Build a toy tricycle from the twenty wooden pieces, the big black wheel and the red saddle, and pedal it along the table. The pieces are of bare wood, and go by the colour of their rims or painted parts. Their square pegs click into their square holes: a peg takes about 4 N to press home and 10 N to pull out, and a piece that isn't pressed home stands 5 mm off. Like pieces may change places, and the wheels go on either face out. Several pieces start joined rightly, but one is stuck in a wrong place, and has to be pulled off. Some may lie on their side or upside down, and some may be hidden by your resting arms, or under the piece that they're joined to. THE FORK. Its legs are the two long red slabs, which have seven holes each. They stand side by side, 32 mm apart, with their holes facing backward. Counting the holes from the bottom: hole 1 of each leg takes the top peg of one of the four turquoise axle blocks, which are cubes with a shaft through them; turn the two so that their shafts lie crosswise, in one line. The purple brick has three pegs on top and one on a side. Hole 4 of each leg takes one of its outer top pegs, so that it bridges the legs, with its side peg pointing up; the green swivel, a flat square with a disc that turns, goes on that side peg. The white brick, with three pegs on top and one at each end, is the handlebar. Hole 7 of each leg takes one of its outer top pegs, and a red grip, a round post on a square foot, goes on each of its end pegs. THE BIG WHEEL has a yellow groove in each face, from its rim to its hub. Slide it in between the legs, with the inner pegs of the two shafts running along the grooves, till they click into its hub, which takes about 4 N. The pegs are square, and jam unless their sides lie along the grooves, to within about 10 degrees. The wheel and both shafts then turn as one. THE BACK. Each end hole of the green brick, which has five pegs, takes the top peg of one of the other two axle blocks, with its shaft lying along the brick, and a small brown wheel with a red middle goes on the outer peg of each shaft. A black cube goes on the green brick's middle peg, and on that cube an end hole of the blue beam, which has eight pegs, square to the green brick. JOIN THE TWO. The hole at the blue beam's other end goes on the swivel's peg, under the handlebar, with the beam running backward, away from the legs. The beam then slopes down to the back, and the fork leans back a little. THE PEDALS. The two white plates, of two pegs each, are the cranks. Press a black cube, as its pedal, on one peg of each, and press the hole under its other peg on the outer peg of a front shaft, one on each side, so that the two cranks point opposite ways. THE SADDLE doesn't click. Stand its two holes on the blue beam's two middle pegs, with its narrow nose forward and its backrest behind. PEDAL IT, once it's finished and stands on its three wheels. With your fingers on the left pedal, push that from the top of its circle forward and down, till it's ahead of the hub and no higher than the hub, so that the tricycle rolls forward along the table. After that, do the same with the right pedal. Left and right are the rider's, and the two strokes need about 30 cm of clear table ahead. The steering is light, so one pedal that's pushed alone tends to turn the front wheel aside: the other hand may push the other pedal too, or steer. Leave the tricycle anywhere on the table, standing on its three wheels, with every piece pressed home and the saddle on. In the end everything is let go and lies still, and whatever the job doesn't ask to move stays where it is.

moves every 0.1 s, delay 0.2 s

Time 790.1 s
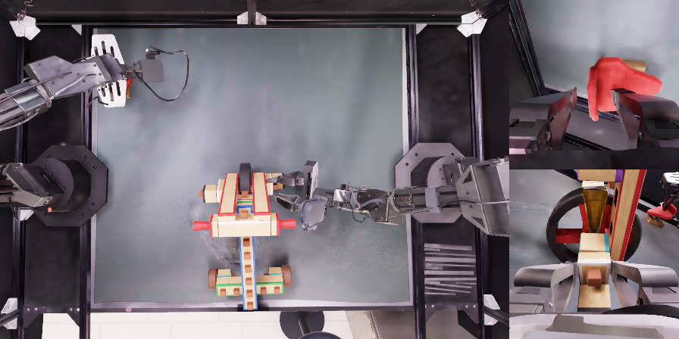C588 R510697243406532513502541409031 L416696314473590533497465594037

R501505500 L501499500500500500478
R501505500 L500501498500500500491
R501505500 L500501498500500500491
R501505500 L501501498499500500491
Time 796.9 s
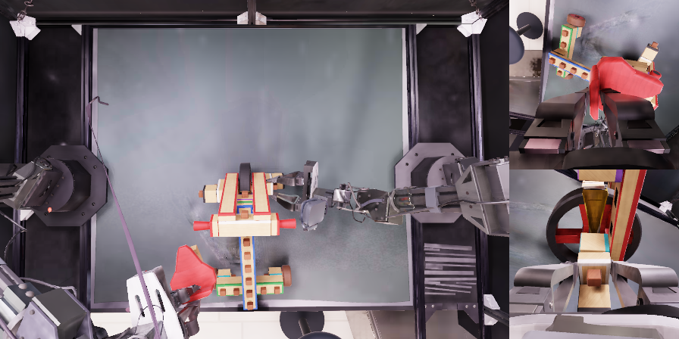C588 R510697243406532513502541409031 L479636197525597506528499404010

R501505500 L505505478499513499491
R501505500 L502507486499508499491
R501505500 L499508490499505498491
R501505500 L497511492499504498491
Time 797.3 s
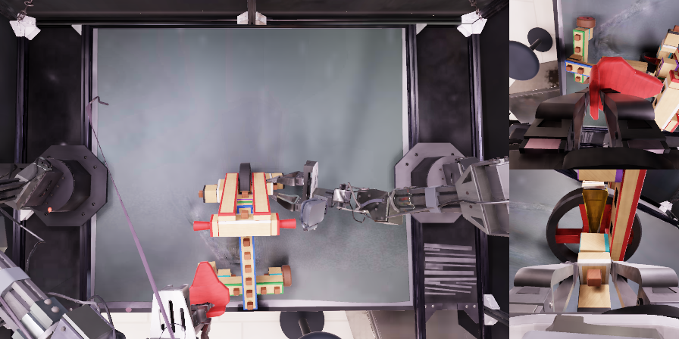C588 R510697243406532513502541409031 L482640190524597503510500401010

R501505500 L496509493499504499491
R501505500 L495504494499504498492
R501505500 L495500495498504498492
R501505500 L495497495498503498491
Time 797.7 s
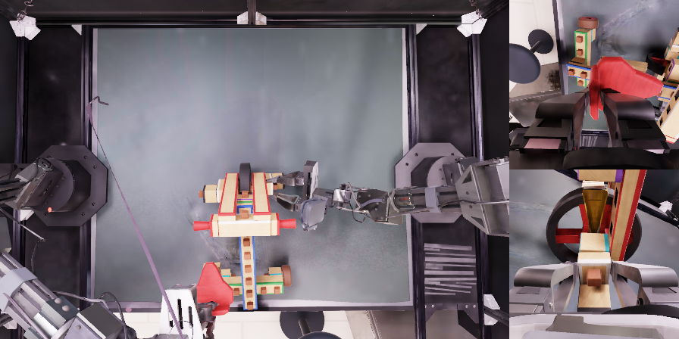C588 R510697243406532513502541409031 L483647188524597502508501400010

R501504500 L495496496498503498491
R501505500 L494496497499502498491
R501505500 L494495497499502497491
R501505500 L495493498499502497492
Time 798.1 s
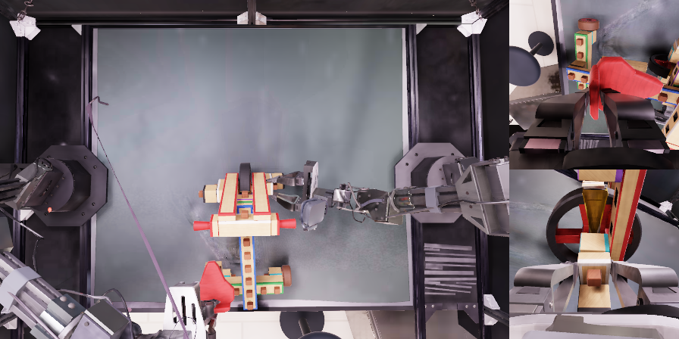C588 R510697243406532513502541409031 L484650188523597502507501400010

R501505500 L495489497498502497491
R501505500 L495488496498502498491
R501505500 L494487496498502498491
R501505500 L495487497498502498491
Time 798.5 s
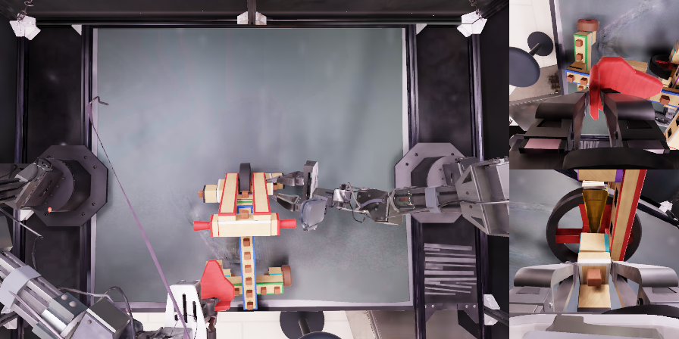C588 R510697243406532513502541409031 L483652188524597502506501400010

R501505500 L495487497498502497491
R502505500 L495487497498502497491
R501505500 L495487497499502498491
R501505500 L495487498499502498491
R501504500 L496487497498502498491
R501505500 L496487496498502497491
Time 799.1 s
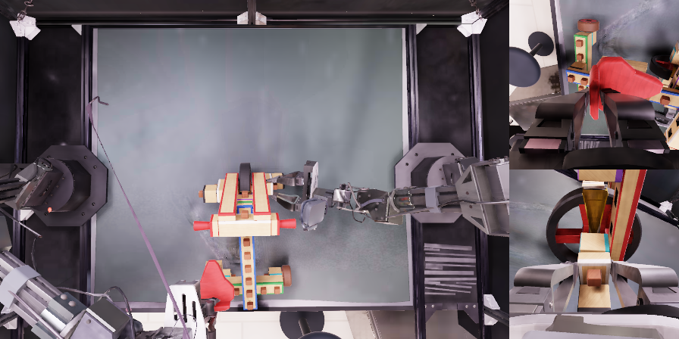C588 R510697243406532513502541409031 L483652188523597502506501400010

R501504500 L496487496498502497491
R501504500 L496486497498502497491
R501505500 L496487497499502498491
R501505500 L495487497499502498491
R501505500 L496487497498502497491
R501505500 L496487496498502497491
R501505500 L496486496498502497491
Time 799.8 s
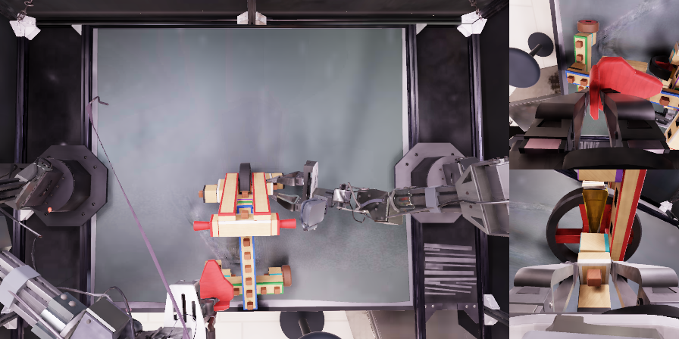C588 R510697243406532513502541409031 L483653188523597502506501400010

R501505500 L495487497499502498491
R501505500 L495487497499502498491
R502506500 L496487497498502498491
R501504500 L496487496498502497491
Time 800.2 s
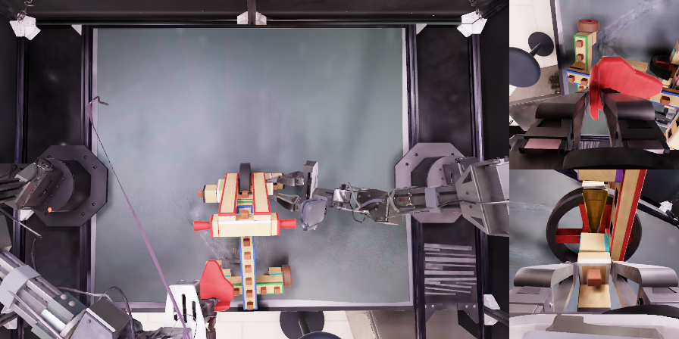C588 R510697243406532513502541409031 L483652188523597502506501400010

R501504500 L496487496498502497491
R501505500 L496487497499502497491
R501505500 L496486497498502497491
R501505500 L495487497499502498491
R501504500 L500487497498502498491
R501504500 L504488497498502498491
R501505500 L517490498498502497491
R501505500 L527492499499502497491
R501505500 L531494502
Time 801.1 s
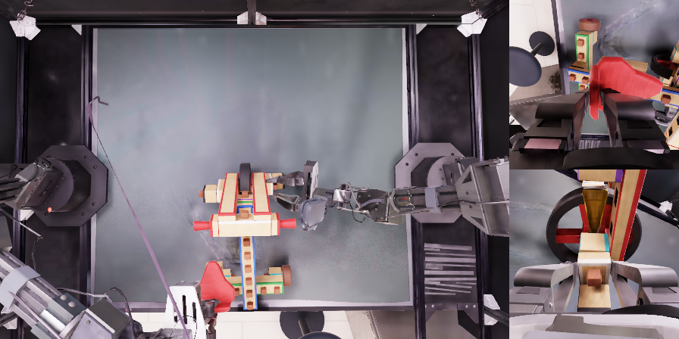C588 R510697243406532513502541409031 L484652187524597501506500400010

R501504500 L529493502
R501504500 L523492501
R501505500 L518493501
R501505500 L514495500499502498491
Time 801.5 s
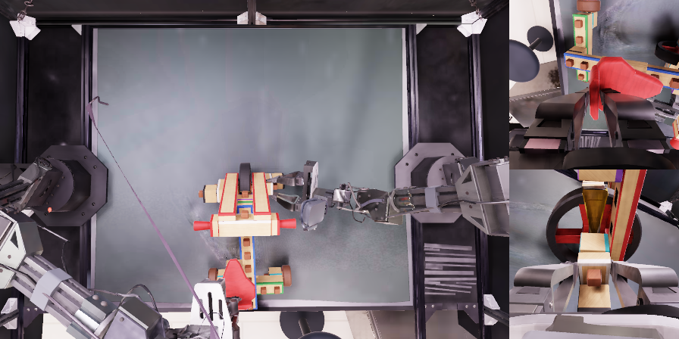C588 R510697243406532513502541409031 L494653188524597502506500400010

R501505500 L511494501498502498491
R501505500 L506492500498502498491
R501505500 L503492501498502498491
R501505500 L501494500499502498491
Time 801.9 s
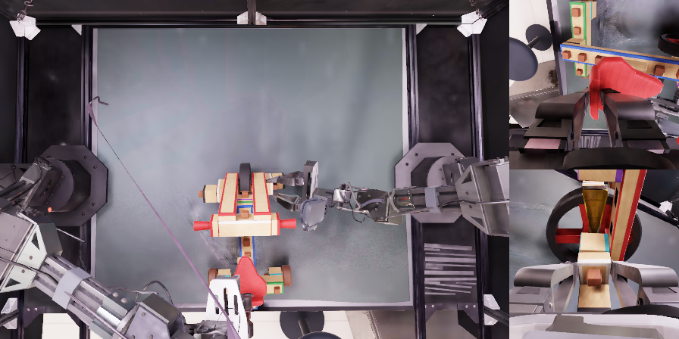C588 R510697243406532513502541409031 L499655189524597502505500400010

R501504500 L500496501
R501504500 L499498501
R501505500 L498497502
R501505500 L498495502
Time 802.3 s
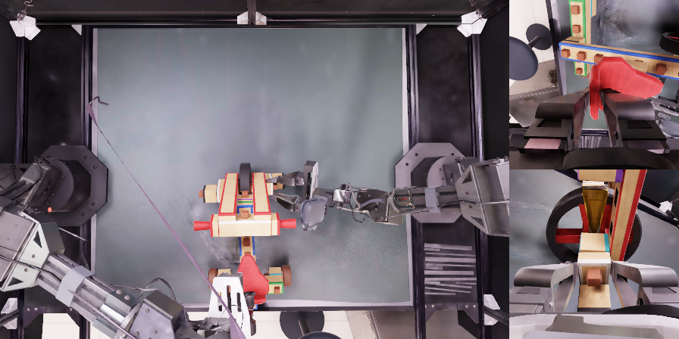C588 R510697243406532513502541409031 L500657189524597501505500400010

R501504500 L498492502
R501505500 L498489501499501497491
R501505500 L498489501499501497491
R502505500 L498489501
